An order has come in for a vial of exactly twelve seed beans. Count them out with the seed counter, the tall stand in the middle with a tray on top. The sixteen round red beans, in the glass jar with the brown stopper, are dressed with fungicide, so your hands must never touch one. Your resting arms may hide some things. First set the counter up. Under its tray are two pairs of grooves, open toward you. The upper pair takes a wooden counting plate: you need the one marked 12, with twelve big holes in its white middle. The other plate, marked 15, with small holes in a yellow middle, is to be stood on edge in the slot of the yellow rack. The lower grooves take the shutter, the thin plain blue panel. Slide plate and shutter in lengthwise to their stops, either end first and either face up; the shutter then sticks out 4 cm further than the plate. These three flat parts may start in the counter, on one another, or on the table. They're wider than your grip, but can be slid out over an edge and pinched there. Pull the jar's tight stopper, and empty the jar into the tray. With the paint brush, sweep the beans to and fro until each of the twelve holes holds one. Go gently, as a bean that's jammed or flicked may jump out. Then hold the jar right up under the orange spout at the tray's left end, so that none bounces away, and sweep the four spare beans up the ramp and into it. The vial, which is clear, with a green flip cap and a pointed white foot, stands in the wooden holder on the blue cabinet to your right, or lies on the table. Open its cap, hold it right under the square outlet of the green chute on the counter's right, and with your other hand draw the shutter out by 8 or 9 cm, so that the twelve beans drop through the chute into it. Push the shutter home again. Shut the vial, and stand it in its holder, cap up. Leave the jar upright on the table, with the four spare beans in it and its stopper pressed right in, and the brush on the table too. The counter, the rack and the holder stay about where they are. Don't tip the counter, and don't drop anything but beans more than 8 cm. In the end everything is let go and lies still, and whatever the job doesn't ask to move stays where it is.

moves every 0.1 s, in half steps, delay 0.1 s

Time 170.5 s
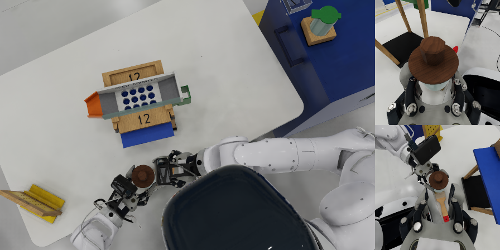C579 R480777273419558492490500599050e610750281 L473803275560527575578499438075e446752156

L505492503e485492503
L504494502e485492503
L502494501
L501492503
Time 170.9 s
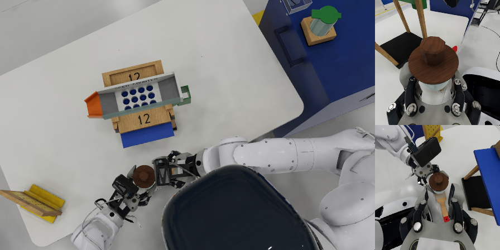C579 R480777273419558492490500599050e610750281 L473803275561527575578499437075e445752157

L501492503
L501494503
hold
hold
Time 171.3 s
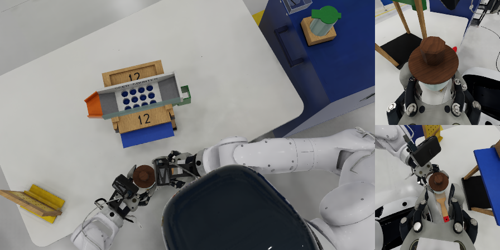C579 R480777273419558492490500600050e609750281 L473802275561526575578499437075e445752157

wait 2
R484512496
R469522495
R476516494
R480512496
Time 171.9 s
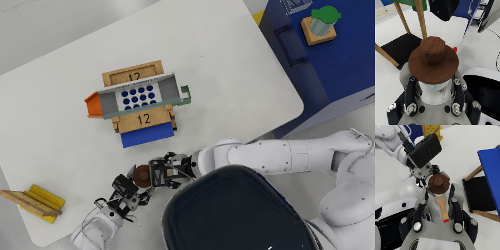C579 R476780273419558492490500600050e606752280 L473802275561526575578500437075e444752157

R477514497
R477514497
R483510498
R486508497
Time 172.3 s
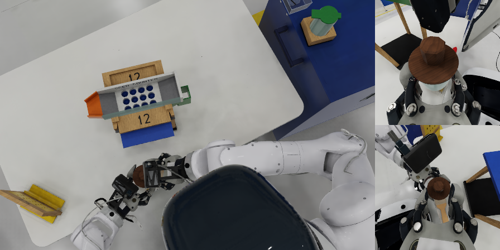C579 R472783272419558492491500600050e602753280 L473802275561526575578500437075e444752157

R487508495
R487506495
R488506498
R488506498
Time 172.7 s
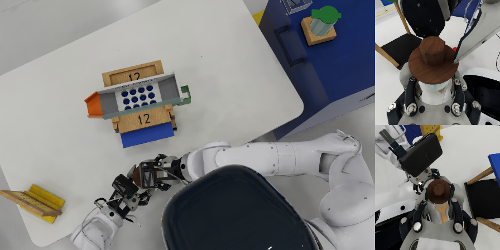C579 R470785272419558492490500600050e600754280 L473802275561526575578500437075e444752157

R492504498
R496502498
hold
hold
